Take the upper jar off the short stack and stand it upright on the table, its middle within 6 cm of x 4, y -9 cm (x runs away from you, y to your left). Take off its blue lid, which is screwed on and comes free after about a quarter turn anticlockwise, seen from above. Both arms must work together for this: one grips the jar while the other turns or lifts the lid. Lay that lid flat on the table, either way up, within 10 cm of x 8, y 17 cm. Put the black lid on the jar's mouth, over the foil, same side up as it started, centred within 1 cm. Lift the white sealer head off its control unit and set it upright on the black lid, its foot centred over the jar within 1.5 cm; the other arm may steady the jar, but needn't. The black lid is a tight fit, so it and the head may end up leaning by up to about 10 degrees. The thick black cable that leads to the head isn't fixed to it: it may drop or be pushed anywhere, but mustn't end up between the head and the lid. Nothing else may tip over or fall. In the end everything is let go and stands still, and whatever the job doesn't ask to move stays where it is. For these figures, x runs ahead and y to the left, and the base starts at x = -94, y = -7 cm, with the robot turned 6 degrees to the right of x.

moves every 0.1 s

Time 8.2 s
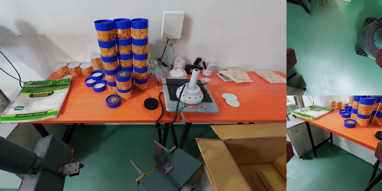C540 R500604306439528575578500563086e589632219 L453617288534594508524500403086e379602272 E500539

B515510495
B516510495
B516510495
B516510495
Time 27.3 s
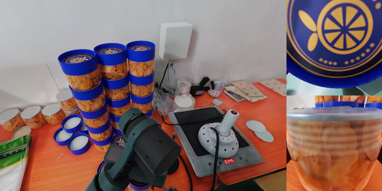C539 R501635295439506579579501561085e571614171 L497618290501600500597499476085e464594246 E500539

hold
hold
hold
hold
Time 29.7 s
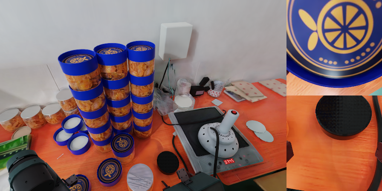C539 R530637301477578558593501536087e586627215 L436645286500600501582501443085e415625238 E500538

R509499515490504496500e500493548
R507498514494502497500
R503499507497501499500
Le495500502
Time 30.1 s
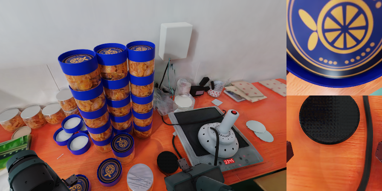C539 R533637306482583553595500533087e585625227 L436645286500600501582501443085e415625238 E500538

Le495500502
hold
hold
hold
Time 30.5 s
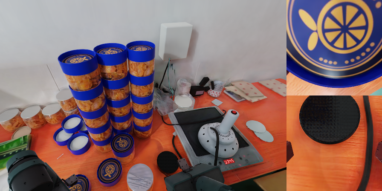C539 R533637306482583553595500533087e585625227 L436645286500600501582501443085e414625239 E500538

R498505503 L500500500500501500514
R496510505
R495513506 L497490497
R494514506e510500506 L495480493501500499500
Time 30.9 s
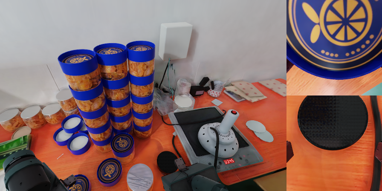C539 R531641308481583552594501533087e585625227 L435642284500600501582501442088e414624239 E500538

R495512506e511499508 L496478495505502496500
R497510506 L498479498508504493500
R497506506 L499480498510505491500
R497503506 L499480498511505491500
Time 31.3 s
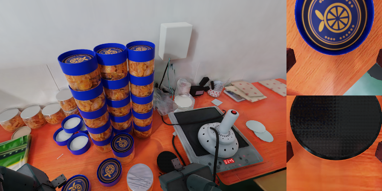C539 R530645310481583552594500533087e587625229 L435634284510599512579500439088e413625239 E500539

R498501506 L499483499509504493500e485501500
R498501506 L500488499506504494500e485501501
R498500504 L500494500503502497500
hold
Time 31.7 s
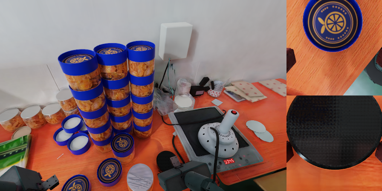C539 R529645312482583552594500533087e587624231 L434628283519596521576499435088e409625239 E500539

hold
hold
R500500500500500500492
R500500500501500500492
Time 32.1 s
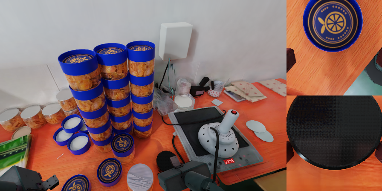C539 R529645312481583552594500533086e587624231 L434628283518596521576499435088e409625239 E500539

R500500500501500500494
R500500500500500500494
R500500500500500500494
R500500500500500500504
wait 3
R500486500500500500490 L503499500503502497500
R500473500 L507498500505504494500
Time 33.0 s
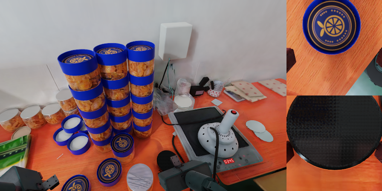C539 R529642312482583552594500533086e585623233 L435628283522595523575499433088e408626237 E500539

R498461500 L510497499506505491500
R497454499 L512496499508505488500
R489453493500498500490 L515496498510506485500
R481453488500496500490 L518496498511508483500
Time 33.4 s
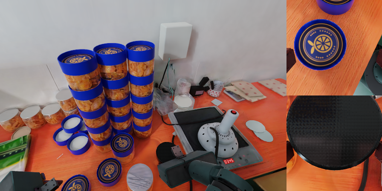C539 R526622310481583552594500534086e578619241 L442626283543584533567495426088e404629224 E500539

R477474486499487502490 L521495498513510480500
R474494484498479504490 L524493498515510478500
R478501485498480503490 L524493495515510478500
R481501487499482503490 L522494495514510478500e482493441
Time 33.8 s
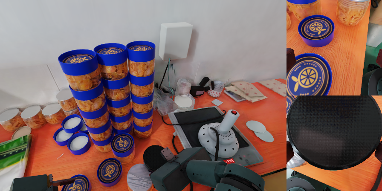C539 R516618303464583542580504559086e575616243 L452622283572556541552496414088e399630200 E500538

R486501490499487502490e514499511 L519494498512509480500e481491456
R490501493499491501490e517497515 L517495497510508482500
R495500497500494501490 L515495498509506485500
L512495498508505488500
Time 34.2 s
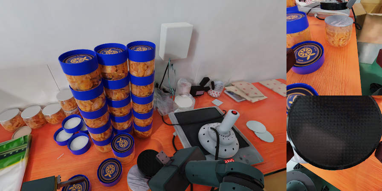C539 R512619301458583537573507568086e580616247 L459620282587530538541499409088e394627188 E500538

L509497498506504491500
Re508497509 L507498499504503493500
Re508497509 L504498500501502496500
hold
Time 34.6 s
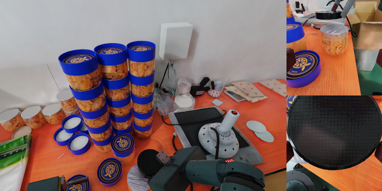C539 R512618301457583537572507569086e582616248 L462619282591520536537500407088e393627186 E500538

hold
hold
hold
R493500496495500500490
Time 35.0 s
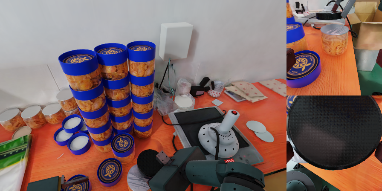C539 R512619300458583536573508568086e581615248 L462619282591520536537500407088e393627186 E500538

R486501492491500500490
R483502490490500501490
R482502490490500501490
R488503489494500500490
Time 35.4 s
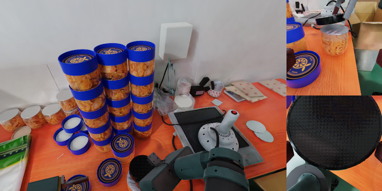C539 R505619296457587524572518567086e574613249 L462619282591520536537500407088e393627186 E500538

R494505488
R496503487
R496501488
R497502492505500499490
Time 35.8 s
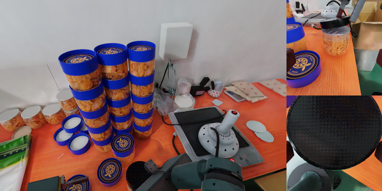C539 R503620291457587524573517567086e573614247 L462619282591520536537500407088e393627186 E500538

R499504496508500498490
R500505496509500497490
R500505496511500496490e504507488
R500506496509500497490e504507488
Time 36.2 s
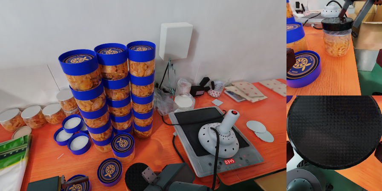C539 R503622290460584537573504568086e575616243 L462619282591520536537500407088e393627186 E500538

R501507496506500498490
R501505498503500499490
R501503499
R501502499
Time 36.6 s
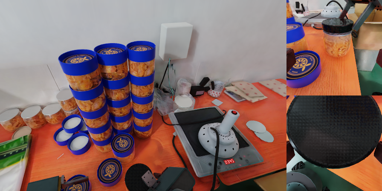C539 R503623289461583541573500568084e577618241 L462619282591520536537500407088e393627186 E500538

hold
hold
hold
R500500499500500500514
hold
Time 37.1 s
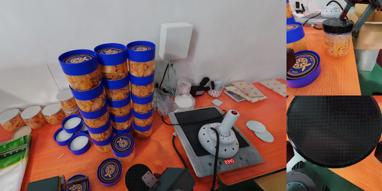C539 R503623289462583541573500568086e577618241 L462619282591520536537500407088e393627186 E500538

hold
hold
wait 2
R505494496
R510487492
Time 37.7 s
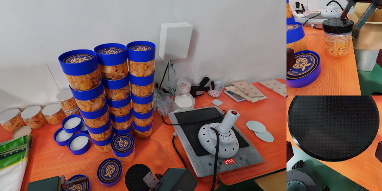C539 R504623288462583541573500568087e577618241 L462619282591520536537500407088e393627186 E500538

R517483498503502502500
R523481506506504505500
R532476511510506507500
R539471515512508509500
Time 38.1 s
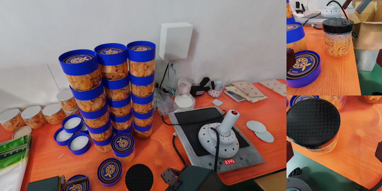C539 R516612291458574552578499563087e584620240 L462619282591520536537500407088e393627186 E500538

R546469517513510509500
R548468518514511509500
R551473521515514508500
R553479522515518506500
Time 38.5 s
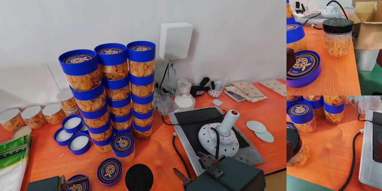C539 R537599300463555575589498546087e599623235 L462619282591520536537500407088e393627186 E500538

R552486521514521503500
R549492521513523501500
R547494520512523501500
R547494520512523501500e511504477
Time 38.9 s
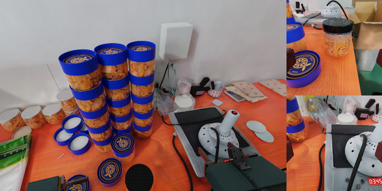C539 R559595309491537592599496512087e609625227 L462619282591520536537500407088e393627186 E500538

R545494519512523501500e506503480
R542496517511521501500
R536496515509517501500
R530495513508515500500
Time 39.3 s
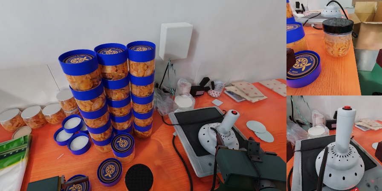C539 R576593316518523596598499481087e611626223 L462619282591520536537500407088e393627186 E500538

R522496509506511500500
R517498507504508500500
R508499504502504500500
Re497501497
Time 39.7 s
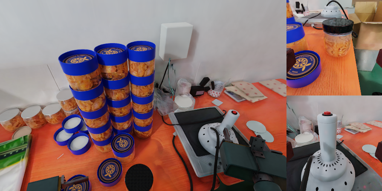C539 R582593319528518594596500472087e611626223 L462619282591520536537500407088e393627186 E500538

Re497501496
hold
hold
hold
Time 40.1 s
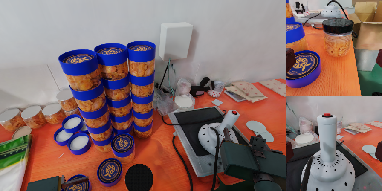C539 R582592319528518594596500472087e611626223 L462619282591520536537500407088e393627186 E500538

R500503509500500500483
R500505519500500500483
R501505526501500500494
R502506529
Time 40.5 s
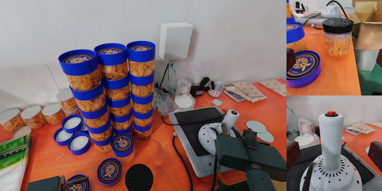C539 R582595327528517594596500472072e611625226 L462619282591520536537500407088e393627186 E500538

R504506528
R506504526e496499509
R507502522e494500506
R506501519
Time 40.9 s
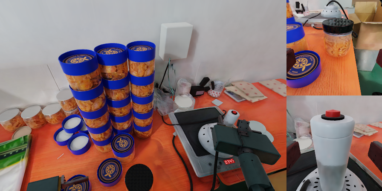C539 R584596337528517594596500472071e611624230 L462619282591520536537500407088e393627186 E500538

R503501510
R501500502
hold
hold
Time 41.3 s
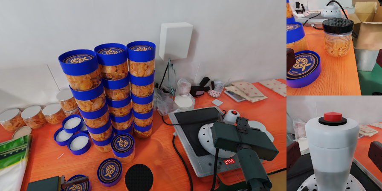C539 R585596339528517594596500471071e611624231 L462619282591520536537500407088e393627186 E500538

R500500500500501501460
R500500500500501501460
R500500500500500500460
R500500500500500500471
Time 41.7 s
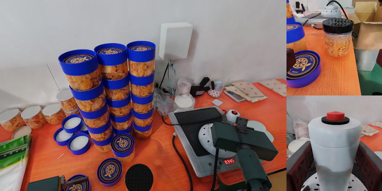C539 R585596339528518594596501471039e611624231 L462619282591520536537500407088e393627186 E500538

R500500500500500500472
R500500500500500500472
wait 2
R500489500
R500478500
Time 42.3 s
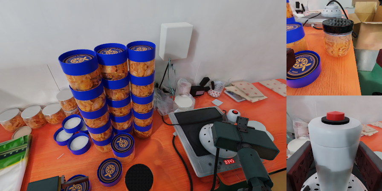C539 R585594339528519594596500471039e609624233 L462619282591520536537500407088e393627186 E500538

R500466500
R500459500e473496518
R499451501e463493523
R497446500
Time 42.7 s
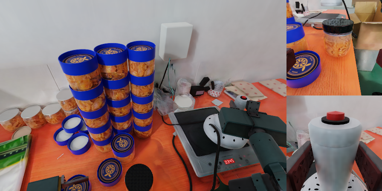C539 R585576339529519594596499471039e599621242 L462619282591520536537500407088e393627186 E500539

R486449494501495501490
R474455488501490501490e463486520
R459477481501484501490e467498498
R447496475500479501490
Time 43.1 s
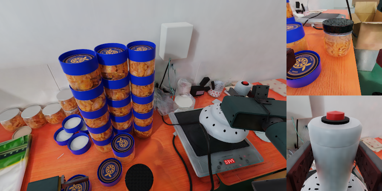C539 R571562333510518598599500489039e587617248 L462619282591520536537500407088e393627186 E500539

R444504473500478500490
R445503473501478500490
R445505473500478500490
R445504473500479500490
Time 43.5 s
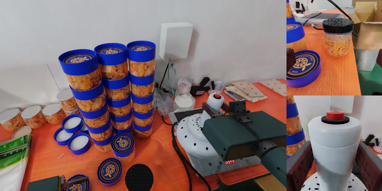C539 R547564321478518596597500523039e585620241 L462619282591520536537500407088e393627186 E500539

R445503473500479500490
R446503473500478501490e510500502
R446503473500478501490e514499507
R446504473500478499490
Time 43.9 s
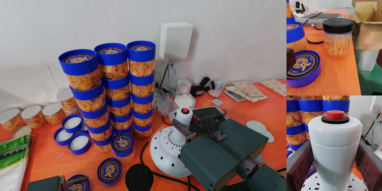C539 R526566311451519585587501550039e588620241 L462619282591520536537500407088e393627186 E500539

R447507473500480500490
R449510474500482500490
R458517478500487500490e512502497
R466522483501492501490e515505492
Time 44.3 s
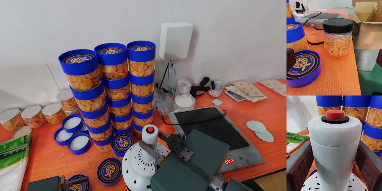C539 R502572299429518568570501572039e590621239 L462619282591520536537500407088e393627186 E500539

R476524488501496500490
R483521491
R492510495
R498501498e502499503
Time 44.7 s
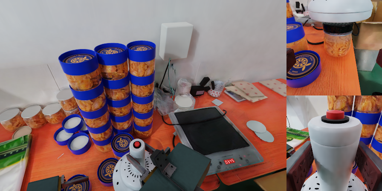C539 R496579296428519567568501573039e592623234 L462619282591520536537500407088e393627186 E500539

Re502498506
hold
hold
hold
R500504500
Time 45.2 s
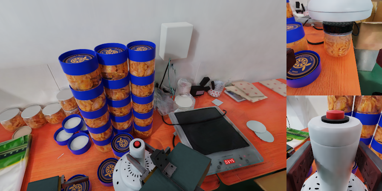C539 R496579296428518567568501573039e593623235 L462619282591520536537500407088e393627186 E500539

R501509501
R501511501
R500510500
R500510500e509500499
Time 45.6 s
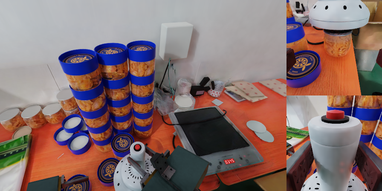C539 R497583296428518567568501573039e596624232 L462619282591520536537500407088e393627186 E500539

R501510500e510500500
R501511501
R500510501
R500511500
